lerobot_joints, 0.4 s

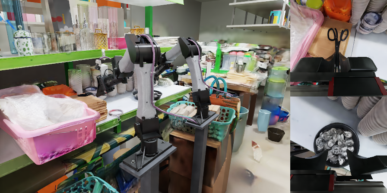R joints -22 113 84 -25 -34 -41, 472 -340 97, 66 33 -68, 49 -87 5, 68. L joints -24 95 58 4 -37 -19, 439 133 142, 86 27 -42, 28 -96 -3, 13. Camera -403 723 434, 62 -72 -29, -76 -65 0
{"right_j1.pos": -22.1, "right_j2.pos": 112.8, "right_j3.pos": 84.0, "right_j4.pos": -25.1, "right_j5.pos": -33.6, "right_j6.pos": -41.1, "right_grip.pos": 78, "left_j1.pos": -24.4, "left_j2.pos": 95.0, "left_j3.pos": 58.3, "left_j4.pos": 4.4, "left_j5.pos": -37.1, "left_j6.pos": -18.8, "left_grip.pos": 15}

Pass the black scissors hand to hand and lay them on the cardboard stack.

{"right_j1.pos": -22.1, "right_j2.pos": 115.1, "right_j3.pos": 84.6, "right_j4.pos": -25.3, "right_j5.pos": -33.5, "right_j6.pos": -41.8, "right_grip.pos": 77, "left_j1.pos": -22.0, "left_j2.pos": 99.9, "left_j3.pos": 62.0, "left_j4.pos": 8.4, "left_j5.pos": -38.3, "left_j6.pos": -18.9, "left_grip.pos": 0}
